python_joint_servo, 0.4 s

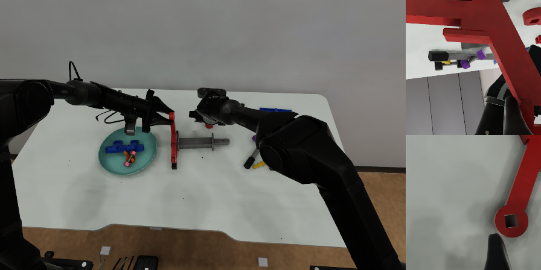R joints 35 146 -113 -31 39 61, 498 -13 68, 50 -2 -87, -5 -100 0, 53. L joints 0 132 -84 -72 60 -41, 447 123 133, 14 -83 -54, 99 8 14, 32. Camera 10 -9 658, 58 3 -82, 6 -100 0
right.servo_j([0.610, 2.550, -1.972, -0.547, 0.685, 1.060])
right.gripper.move(0.053)
left.servo_j([0.005, 2.306, -1.460, -1.256, 1.051, -0.721])
left.gripper.move(0.032)

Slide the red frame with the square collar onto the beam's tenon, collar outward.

right.servo_j([0.619, 2.579, -1.994, -0.564, 0.676, 1.076])
right.gripper.move(0.052)
left.gripper.move(0.000)
